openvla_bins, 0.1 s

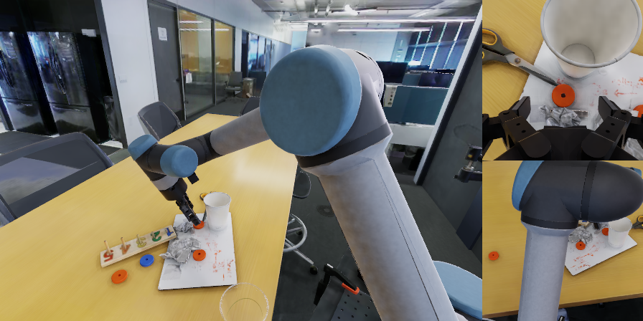R -157 178 773, 36 75 55, 42 39 -82, 85. Camera 555, 3 -91 -42

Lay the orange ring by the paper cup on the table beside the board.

128 128 128 128 128 128 255
